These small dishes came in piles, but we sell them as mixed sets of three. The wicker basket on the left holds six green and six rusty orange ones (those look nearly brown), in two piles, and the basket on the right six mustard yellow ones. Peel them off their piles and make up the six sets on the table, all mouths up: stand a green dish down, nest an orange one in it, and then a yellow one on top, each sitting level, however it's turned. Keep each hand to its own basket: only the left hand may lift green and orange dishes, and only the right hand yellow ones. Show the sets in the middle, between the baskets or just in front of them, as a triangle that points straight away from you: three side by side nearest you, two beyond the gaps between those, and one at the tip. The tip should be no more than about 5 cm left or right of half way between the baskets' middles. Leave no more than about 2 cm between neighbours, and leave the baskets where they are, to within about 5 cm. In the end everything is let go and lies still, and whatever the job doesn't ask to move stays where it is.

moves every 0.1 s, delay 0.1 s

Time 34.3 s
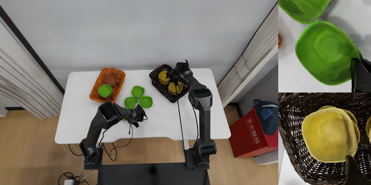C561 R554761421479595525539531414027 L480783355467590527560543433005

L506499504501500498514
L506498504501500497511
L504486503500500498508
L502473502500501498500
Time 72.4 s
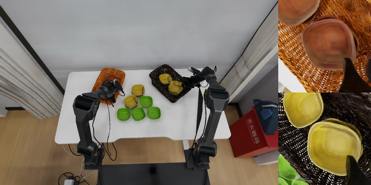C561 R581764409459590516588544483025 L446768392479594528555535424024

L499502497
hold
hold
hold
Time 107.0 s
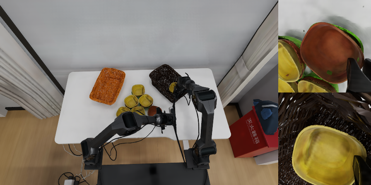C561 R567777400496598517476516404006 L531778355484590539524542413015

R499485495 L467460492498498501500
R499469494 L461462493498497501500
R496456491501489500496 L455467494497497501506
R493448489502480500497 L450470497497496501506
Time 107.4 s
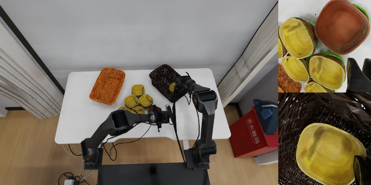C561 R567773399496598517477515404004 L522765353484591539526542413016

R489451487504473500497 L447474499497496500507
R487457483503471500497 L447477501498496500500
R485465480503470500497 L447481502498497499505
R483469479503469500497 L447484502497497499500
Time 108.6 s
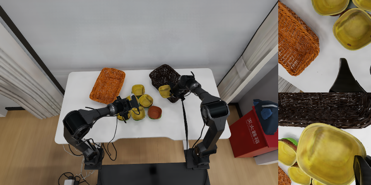C561 R553750380478597513563524426004 L471748358482592534537538415037

R476510478506470501497 L447506509498498498506
R476512480506470502497 L448509510498498498500
R477516481506470502497 L451511511498498498505
R478520481506470502497 L454512511
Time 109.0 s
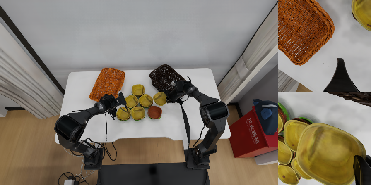C561 R546755372473596507583527452004 L453750362482593531540536416043

R479527481506471501497 L462511509499500498505
R479533482505472501497 L470510507
R484531487504480501497 L479509505
R488527492503488501497 L484509504
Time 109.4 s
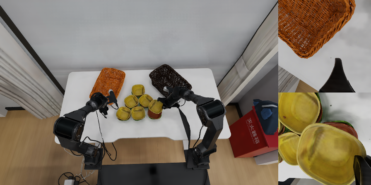C561 R540764365470595502594530481004 L440753366483593531541536416048

R493516497502494501497 L490508500
R495507500502497501497 L495507498
R497501501 L498506496
R497500501 L499505496
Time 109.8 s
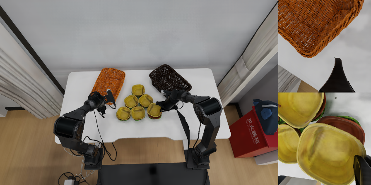C561 R539769364469595501594531488004 L438754368483593532540536416048

R498500501 L499505496
R498500501 L499505496
R498500501 L499504496
L499503497
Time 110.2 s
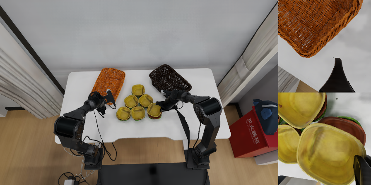C561 R538769364469595502594531489004 L437754367484594531541535416048

hold
hold
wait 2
R504512506501494500497
R509524511502488500497
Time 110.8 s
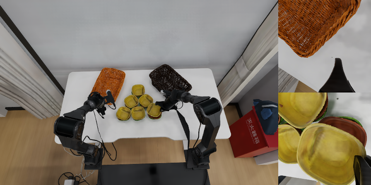C561 R538769364469595501595531490004 L437755367484594530541534416048

R507525511502490500497
R505518510502495500497
R502509508
R501504507
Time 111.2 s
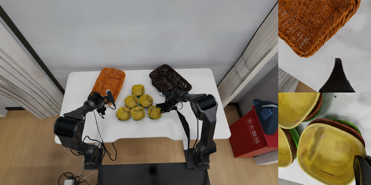C561 R540777365469595498595531500004 L437755366484594530541534416048

R501501506
R501499506
R501498505501501501514
R501497505501501501513
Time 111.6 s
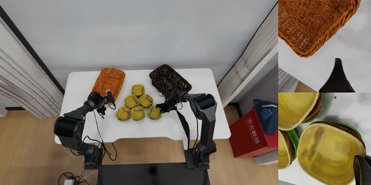C561 R540778365469595499595531500005 L437755366484594530541534416048

R506485504501502501509
R511473503501504500500
R525462502500513501500
R538457499499520501500
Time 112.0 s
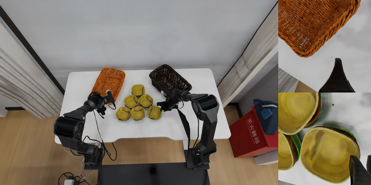C561 R542773368468595502595532497016 L437755366484594530541534416048

R547462495498525501518
R550468492497527501518
R550476492497525501526
R550482492497522501518
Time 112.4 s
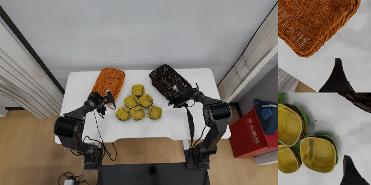C561 R556761370468594512589534471037 L437755366484594530541534416048

R539494492497514501508
R527504491497508500500
R513506491498502500500
R505503492
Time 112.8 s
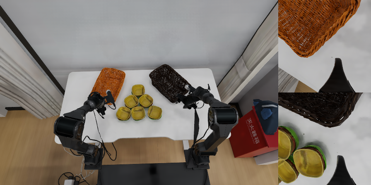C561 R569759369470594516583534456050 L437755366484594530541534416048

R501502494
R500501495
R499501494
R499501494
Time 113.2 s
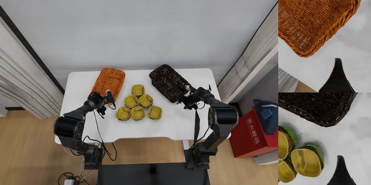C561 R570759368470594516583534456050 L437755366484594530541534416048

R499500496
R499499498
hold
hold
hold
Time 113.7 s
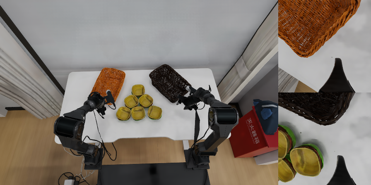C561 R570759368470594516583534456050 L437755366484594530541534416048

hold
hold
hold
hold
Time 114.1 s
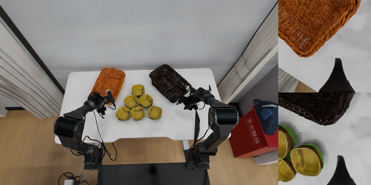C561 R570759368470594516583534456050 L437755366484594530541534416048

hold
hold
hold
hold
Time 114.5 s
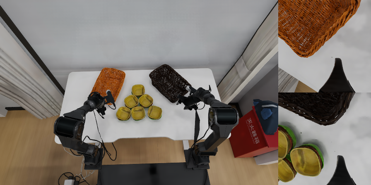C561 R570759368470594516583534455050 L437755366484594530541534416048

hold
hold
hold
hold
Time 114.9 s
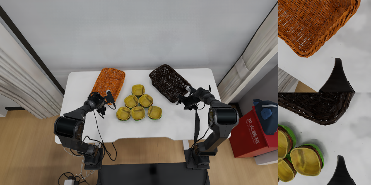C561 R570759368470594516583534455050 L437755366484594530541534416048

done
